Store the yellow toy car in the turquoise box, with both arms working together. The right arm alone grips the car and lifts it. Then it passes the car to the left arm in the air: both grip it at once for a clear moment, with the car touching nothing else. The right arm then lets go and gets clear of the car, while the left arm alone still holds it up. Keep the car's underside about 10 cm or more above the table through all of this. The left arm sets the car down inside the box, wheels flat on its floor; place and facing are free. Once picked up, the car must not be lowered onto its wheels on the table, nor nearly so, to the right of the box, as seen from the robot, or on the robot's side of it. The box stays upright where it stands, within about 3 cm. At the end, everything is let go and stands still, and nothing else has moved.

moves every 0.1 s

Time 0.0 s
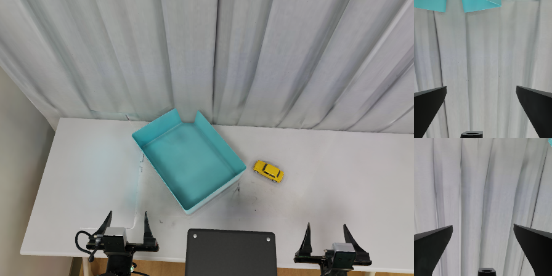C563 R572699288505505600400506505085 L449703296502508600400499502085

R498503504497498499500 L502501502496500497491
R497506508494496498500 L505502505492499493491
R494508514491493496500 L509502510486497488495
R491509519489490495500 L511502514483495484500
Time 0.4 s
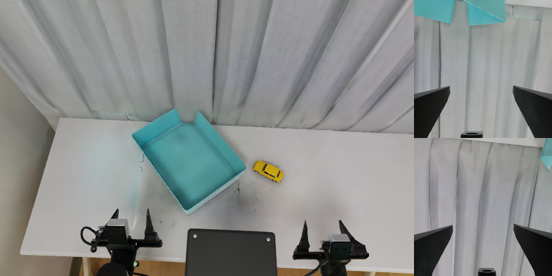C563 R571704291500518598400509498085 L452705298502523597400509500077

R489513525487486494500 L515503519479492479500
R488515529486483493500 L518506522475489477500
R488516534486481493500 L522508524473486476500
R488518537487479493500 L524510524473484476500
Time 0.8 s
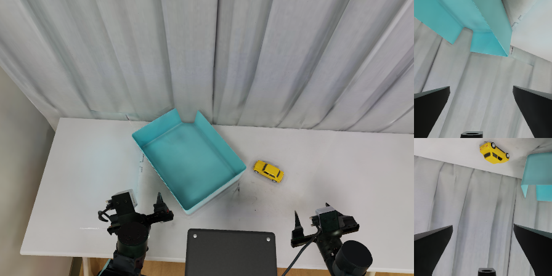C563 R568712303482541590404513475085 L460706307501553585408534481077

R489522539488478493500 L526511524473482477500
R488526540488477494500 L527512524472481478500
R488530540488476495500 L528513524472480479500
R488534539488476496500 L530515522471479479500
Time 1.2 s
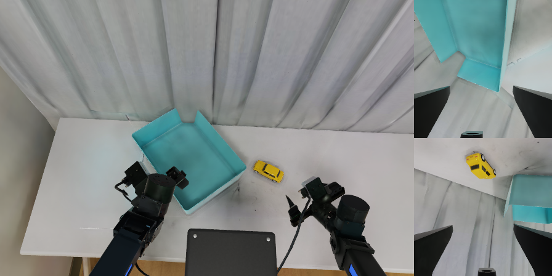C563 R565723320462557573416512447085 L471709319502579561428544447077

R488537538489476497500 L531514520471479479500
R488538537489475498500 L531514519472479480500
R486539536490475498500 L531514519472478481500
R486539535491476499500 L530514519471478482500
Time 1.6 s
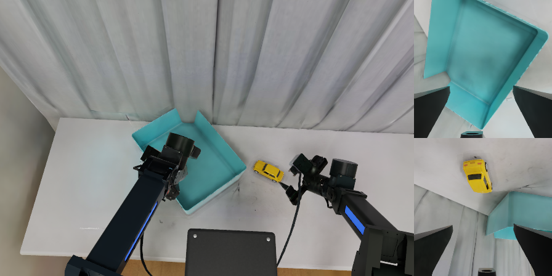C563 R563734335448566554433508426085 L482711328511592537453538420077

R487537527492480500500 L530514517471478482500
R488534520493483501500 L529514515471479482500
R490528511495489501500 L525513512474481485500
R492523504496493501500 L521512509477483487500
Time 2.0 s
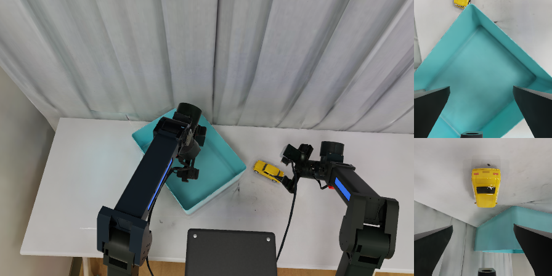C563 R559747347440571537450503413085 L495715339530595510486515402077

R494514499497496502500 L515510504482488491500
R496507498498498502500 L511509501486491494500
R496503497498499502500 L505507498491495498500
R497503497 L501506496495498499500
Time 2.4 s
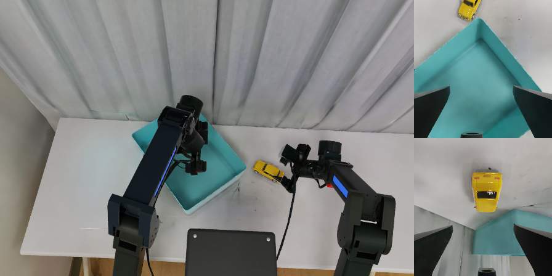C563 R559749347439571536452503413085 L499716342536593502496504400077

R497504497 L499506495497500501500
R497504497 L499506496497500501500
R497503497 L499504497
R498502498 L499504497
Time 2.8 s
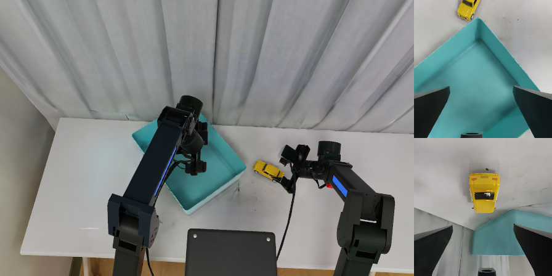C563 R559750347438571535452501412085 L499716341537593501496503400077

L499505497
L499504498
L500503498
hold
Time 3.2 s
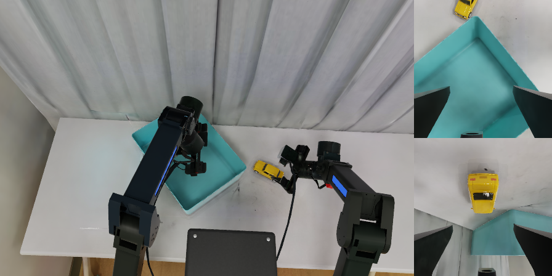C563 R558750346438570534452501412085 L498717341536593500496501400077

hold
hold
R500506500
R500513500
R499521500
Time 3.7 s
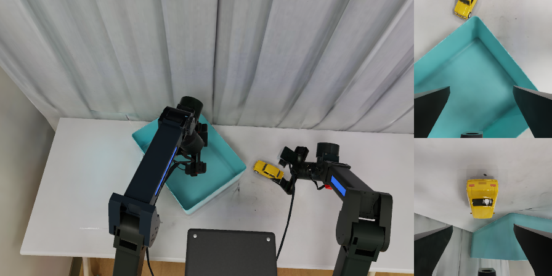C563 R558752346438570534452500412085 L498717341536593499496501400077

R498525501500501500500
R498524502
R498522503
R499515503
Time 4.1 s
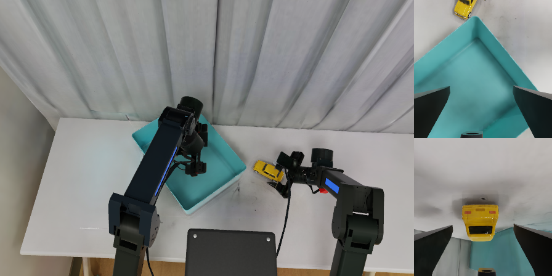C563 R557762346437570534452499412085 L499717341536593499496501400077

R500510503
R501504503501501500460
R501503502500501500460
R501501502500501500460
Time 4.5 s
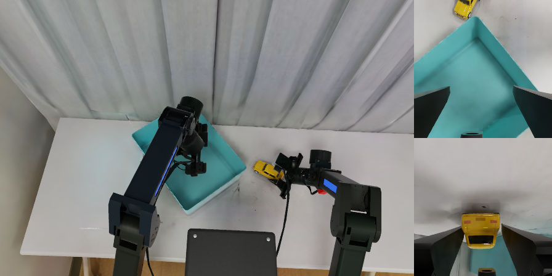C563 R557764347437570534452500412048 L499717341536593499496501400077

R501500501500501500460
R500500500500501500460
R500501500499501500460
R501500500499500500460
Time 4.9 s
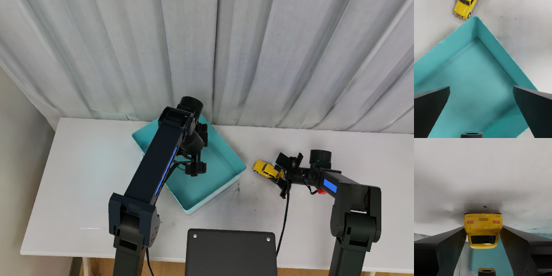C563 R557764347437570535452500412044 L499717341536593499496501400077

hold
hold
hold
hold
R499491500
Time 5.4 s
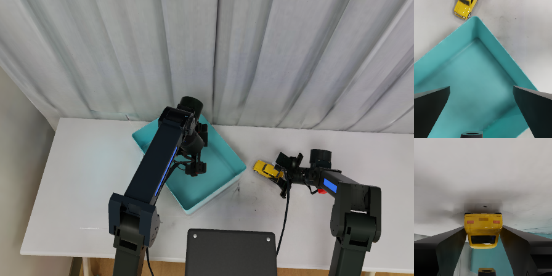C563 R557764347437570534452499413044 L499717341536593499496501400077

R498480501
R492463504502498503490
R486449509504496506490
R477439509504493509490
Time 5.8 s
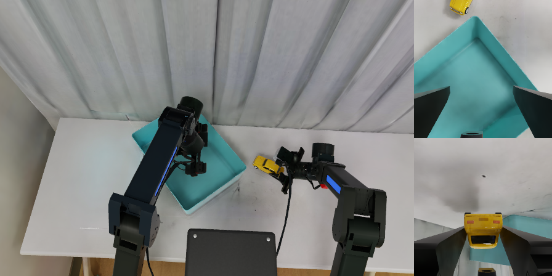C563 R556755347436570533453498412044 L499717341536593499496501400077

R471435505504491510490
R458444497503486507490
R449455490502483503490
R441470482501481499490
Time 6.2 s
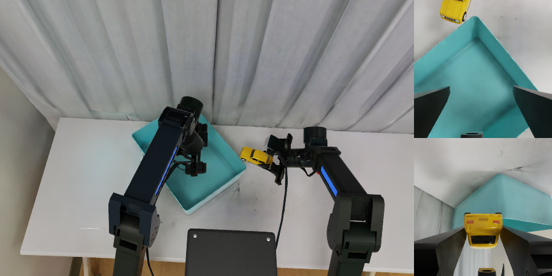C563 R539735347427565522469498405044 L499717341536593499496501400077

R439479478500480497490
R447485481501482495490
R456488484502485495490
R470493488501489496490
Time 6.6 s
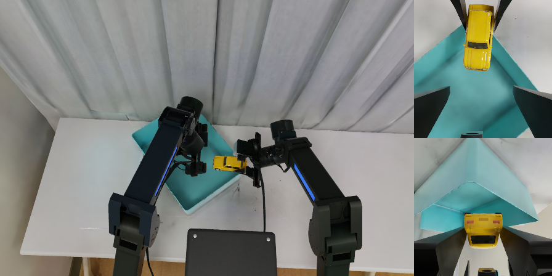C563 R519730340428569506492499400044 L499717341536593499496501400077

R480495492501493497490
R491497497501497499490
R496497500
R498496502
